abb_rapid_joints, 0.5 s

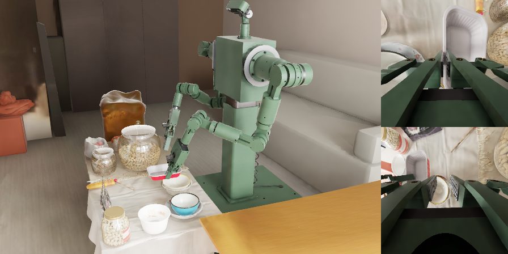R joints 100 -110 54 99 -8 -91 -138, 439 -116 219, 36 32 -88, -7 -93 -36, 29. L joints -91 -107 132 -94 7 80 -40, 486 73 148, 27 -36 -89, -5 -93 36, 5. Torso joints 25. Base. Camera 911 1572 976, -32 -88 -34, -94 34 0
T_ROB_R: MoveAbsJ [100.1,-110.5,54.4,99.2,-8.0,-90.5,-137.6], vmax, fine, tool0;
T_ROB_R: g_MoveTo 29.3;
T_ROB_L: MoveAbsJ [-90.5,-107.4,131.7,-94.0,6.5,79.8,-39.8], vmax, fine, tool0;
T_ROB_L: g_MoveTo 4.9;
Set_torso [24.9];
Set_base [0.0,0.0,0.0];

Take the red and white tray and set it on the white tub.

T_ROB_R: MoveAbsJ [98.4,-108.3,55.9,105.2,-6.8,-93.7,-139.6], vmax, fine, tool0;
T_ROB_R: g_MoveTo 30.0;
T_ROB_L: MoveAbsJ [-95.2,-98.7,119.3,-94.6,-4.9,78.3,-32.6], vmax, fine, tool0;
T_ROB_L: g_MoveTo 0.0;
Set_base [0.0,0.0,-0.1];
